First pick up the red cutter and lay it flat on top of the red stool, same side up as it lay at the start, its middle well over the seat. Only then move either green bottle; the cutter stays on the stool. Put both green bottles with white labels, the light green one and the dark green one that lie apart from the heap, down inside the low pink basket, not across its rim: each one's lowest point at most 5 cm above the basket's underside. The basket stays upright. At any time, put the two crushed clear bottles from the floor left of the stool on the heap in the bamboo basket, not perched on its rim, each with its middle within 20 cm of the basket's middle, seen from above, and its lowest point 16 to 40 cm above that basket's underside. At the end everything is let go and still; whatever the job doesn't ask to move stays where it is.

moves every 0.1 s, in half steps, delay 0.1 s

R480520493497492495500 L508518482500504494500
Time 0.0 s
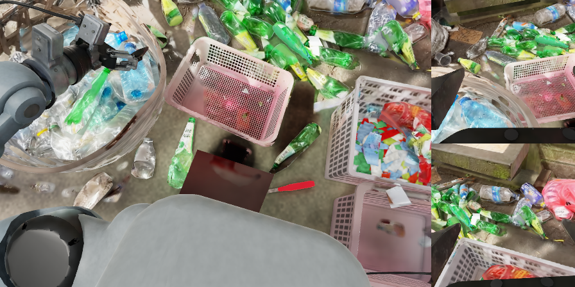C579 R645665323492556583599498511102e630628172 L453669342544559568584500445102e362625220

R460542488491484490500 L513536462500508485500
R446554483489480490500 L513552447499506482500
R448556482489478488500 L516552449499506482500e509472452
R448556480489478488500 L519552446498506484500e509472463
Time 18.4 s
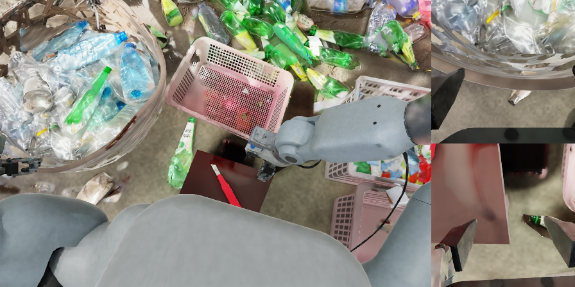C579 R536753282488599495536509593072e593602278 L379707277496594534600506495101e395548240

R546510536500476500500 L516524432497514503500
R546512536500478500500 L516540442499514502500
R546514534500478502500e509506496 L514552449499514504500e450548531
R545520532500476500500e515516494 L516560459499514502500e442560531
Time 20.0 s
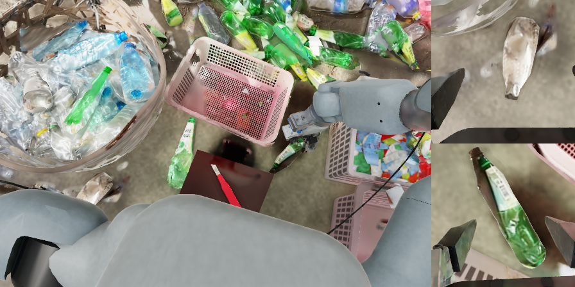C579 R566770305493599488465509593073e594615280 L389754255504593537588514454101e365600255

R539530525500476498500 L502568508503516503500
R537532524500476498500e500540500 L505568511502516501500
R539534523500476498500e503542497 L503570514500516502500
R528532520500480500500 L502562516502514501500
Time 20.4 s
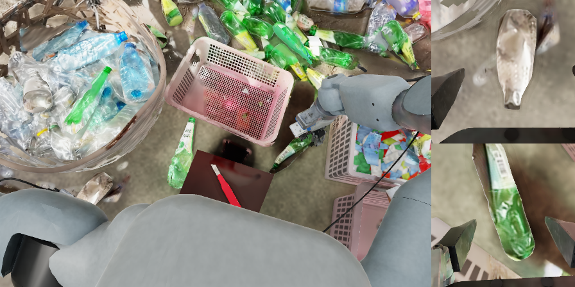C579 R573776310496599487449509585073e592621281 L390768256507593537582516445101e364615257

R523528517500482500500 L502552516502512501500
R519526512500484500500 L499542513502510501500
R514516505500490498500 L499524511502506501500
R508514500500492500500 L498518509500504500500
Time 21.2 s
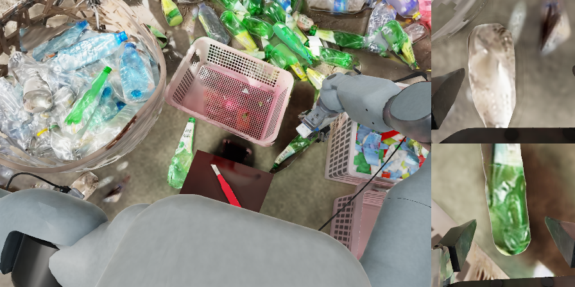C579 R579783313498599487434509575073e591629280 L390782258510593536575517437101e365627259

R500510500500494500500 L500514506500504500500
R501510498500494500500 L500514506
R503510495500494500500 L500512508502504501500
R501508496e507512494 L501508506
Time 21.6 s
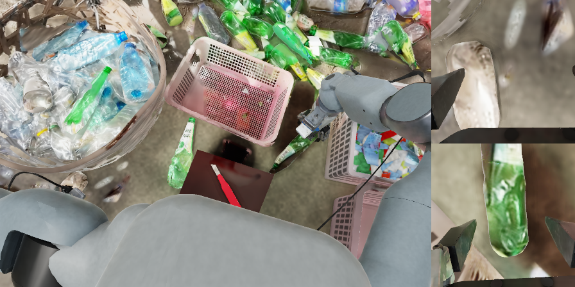C579 R579784314499599487431509572073e590631280 L390784259510593536574517435101e365630259

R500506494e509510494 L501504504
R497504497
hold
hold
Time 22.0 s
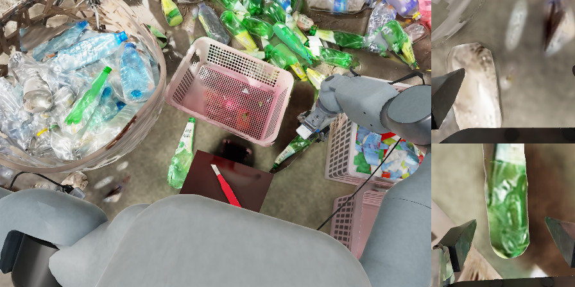C579 R579785313499599487430509571073e591633280 L390785260510592537573518435101e366631259

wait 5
R500514494498498500500 L475506500500496498500
R503528487 L451514500498490499500
R504538484 L430518501499488502500
R507540486 L435518502500490502500
R504538491 L436522502500488500500
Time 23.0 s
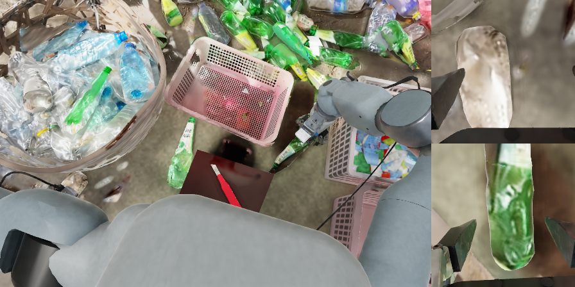C579 R579791311498599486430509571073e590637279 L382788260509593537578517439101e366632259

R505534495 L436524502498488500500
R505528497 L449532503500492502500
R506526499 L462538506
R503520497 L481536505e502530485
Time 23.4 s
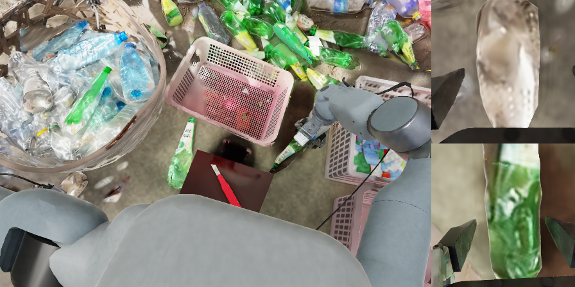C579 R580797310498599486430509571073e588643279 L371794261506593537582517445101e367637259

R501518498 L485528508e500520484
R504510499500498500460 L491516504500498500460
R502504500500498500460 L496506501498498500460
R504500501500500500460 L496500501500500500460
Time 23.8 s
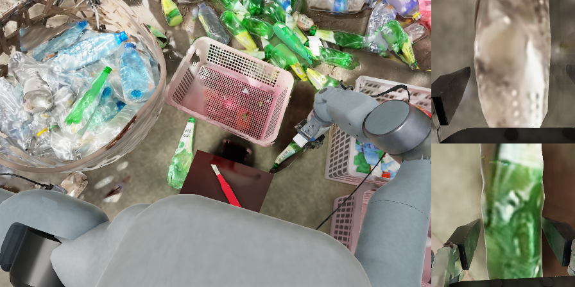C579 R580800310498599486429509570059e587646278 L370799261506593537582517445082e367641257

R502500500500500500460 L499498502500500500460
R502500500500500500460 L499498502500500500460
R502500500500500500460 L500498502500500500460
L500498502500500500460
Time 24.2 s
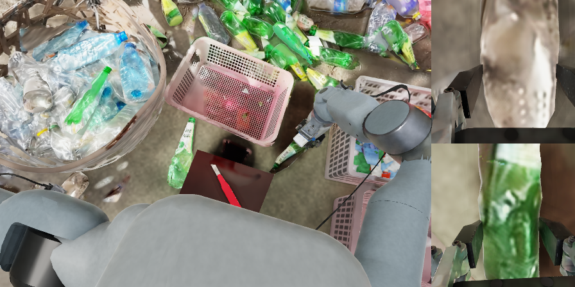C579 R580800310498599486429509570054e587645278 L369799261506593537582517445068e367641257

R500476502 L501476496
R499454502 L502454491
R498426509 L504430484
R496412509 L512416481
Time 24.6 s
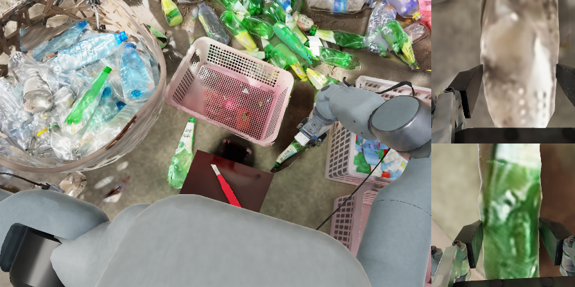C579 R580794310499599486429509570054e589640279 L369792261506593537582517445068e366635257

R494402510 L512408476
R492400510 L514406474
R491438506 L512444481
R493476504 L510482489
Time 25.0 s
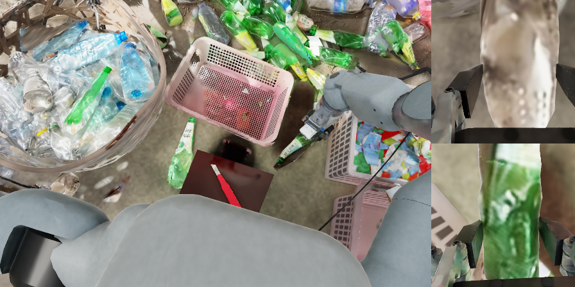C579 R580776312499599486429509570054e594625279 L370775258505593537581517445068e364620258

R495498497e509502494 L507500496
Re509504494
hold
hold
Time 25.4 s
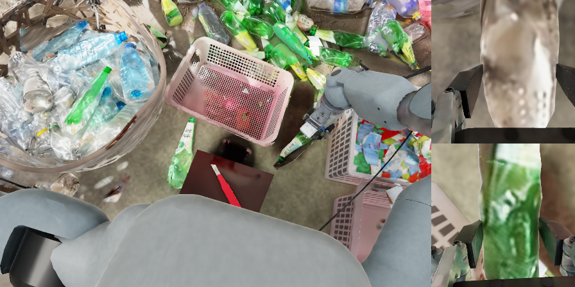C579 R579775312499599486429509570054e595623279 L371774257506593537582517445068e364618258

hold
hold
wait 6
R498486500499504502490 L507474488498508499490
R496470499500510506490 L514448476493514498490
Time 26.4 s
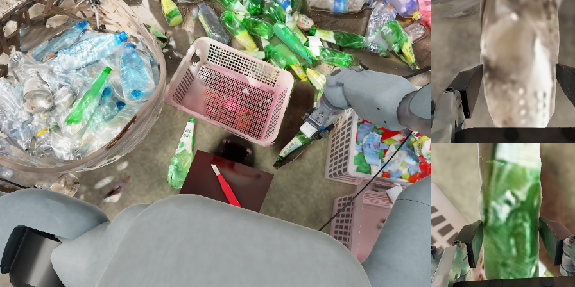C579 R579775312498599486430509571054e596622278 L372773257507593537581516444068e364617258

R494460501501512510490 L511432468491516498490
R496474501500506506490 L509456479495510497490
R489478499499506504490 L510456481495510497490
R481474497500510506490 L516442481493514498490
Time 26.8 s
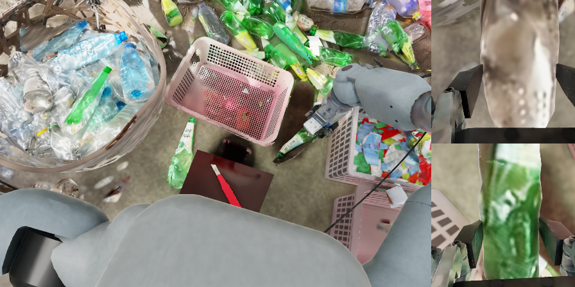C579 R579769312493599486434506575054e599619276 L375763252512594532576512436068e365606258

R483466498500512508490 L512430481492516500490
R489478499500506506490 L512456489496510499490
R485484500501506504490 L511456495498508499490
R477484500501510504490 L517440494495514497490
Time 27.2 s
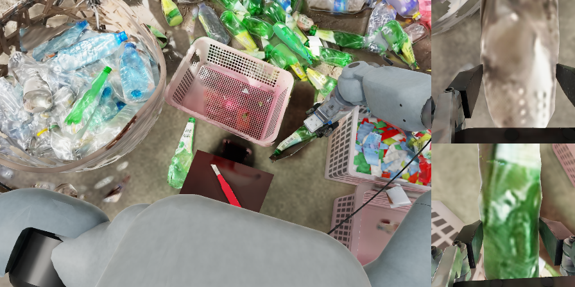C579 R576765312488598486439504579054e602616274 L378752248516595526569508428068e367595258

R473480501499512504490 L515426494495516497490
R482486501499506502490 L510454498498508499490
R483490504500506502490 L510454499497508497490
R479490505502510501490 L515440502495512497490
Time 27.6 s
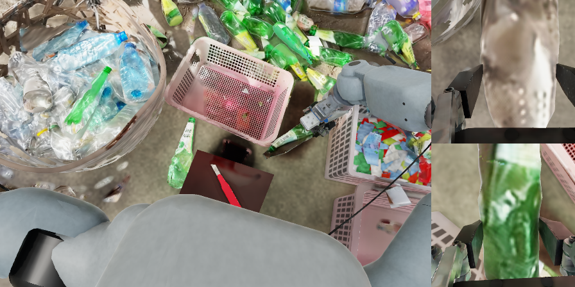C579 R573762312485598487444503583054e603614274 L381741246520595522563504422068e372583258

R472490505503510503490 L510426506496514499490
R480492503501506504490 L511454503498508499490
R482494503500506502490 L512454505498508499490
R479494507500510500490 L518440506495512497490
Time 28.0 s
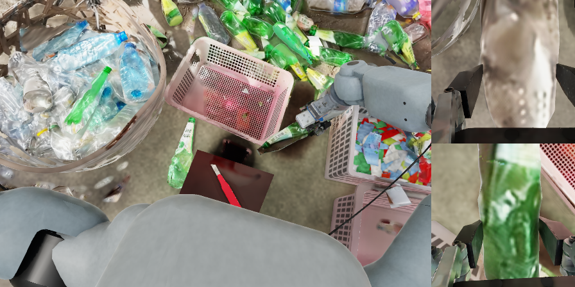C579 R569761313483598489449501586054e603613273 L383730246524596517557501418068e378571259

R471492507500510502490 L513426511495514497490
R479494505 L511454510498508499490e533450477
R480496503500506502490 L510456514496508501490e536448470
R477496506502510500490 L517442518496510499490
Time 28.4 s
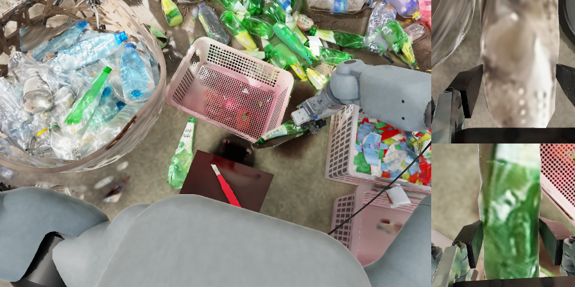C579 R565760314482598490455501589054e603613273 L386719247526596511551496414068e387560258

R469496508502510500490 L513430528496512501490
R476496504 L510456516498508500490
R475494506500508502490 L507462529497508503490e537462468
R471496507500514502490 L511456543495510503490e546456463
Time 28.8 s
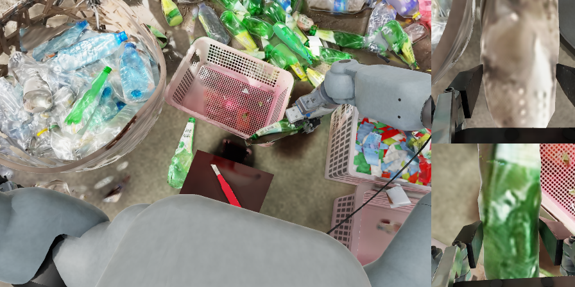C579 R561759316482598492461500592054e602613274 L389708250527596506545493411068e397551256

R470496505500510502490 L507460552501508504490
R468496504500510502490 L507474552499506504490
R463496507502514501490 L505480561497504505490e522484488
R455494509502514501490 L504484573499502504490e513488484
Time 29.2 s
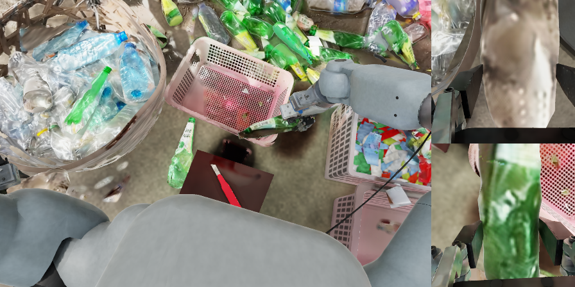C579 R557758318481598495470499595054e601614274 L391702259525597502541491409068e404545253

R454496507500514500490 L504490581501500506490
R455496511500516500490 L499496579501500506490
R457496511502516500490 L501498576499500504490
R457496511502514500490 L499504577499500504490
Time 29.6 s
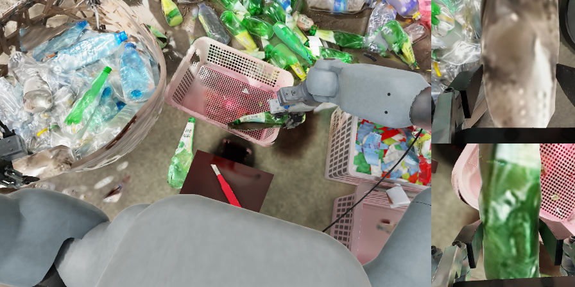C579 R549758320482598498482498598054e600615276 L392700273522597502542492410068e406544253

R455496509502514500490 L499508579501500506490
R455498511502514500490e493518506 L496510575501498506490
R457498509502514500490e491520506 L496512575
R455502509500514500490 L496514575501498504490
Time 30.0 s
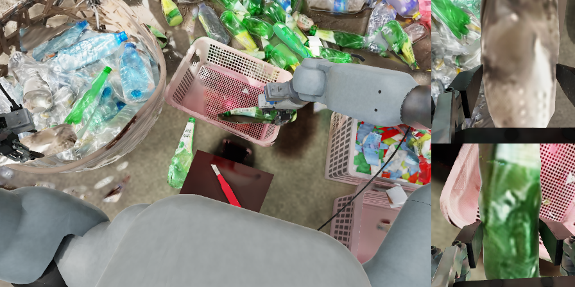C579 R542757323483599502493497600054e597617277 L392702287519598502544493410068e405546259

R455504509500514498490 L497516577501496504490
R458508513501516498490 L498518575501496504490
R460510514502516500490 L496520575501496504490
R464516511502514500490 L498518575503496503490
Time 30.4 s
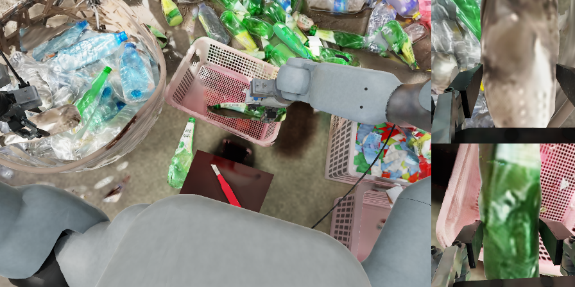C579 R534758325485599504504496600054e594620280 L392706301517599502547494412068e401551265

R466522511502514500490 L499518577502496501490
R469526508502514500490e467516517 L497520577502496501490
R473530509500516500490e465514517 L495520578505496503490
R484534508502512500490 L497518577505494503490
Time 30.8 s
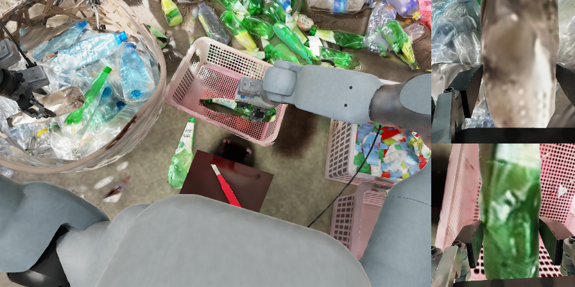C579 R527762327486599507515495599054e590625282 L391710315515599504550496413068e398557271

R490538509502512500490 L499518577504494501490
R488538503500512502490 L499516577506494500490
R487538505503512503490e475518508 L497516577506494500490
R495540503503512503490e475514508 L497516577508494500490
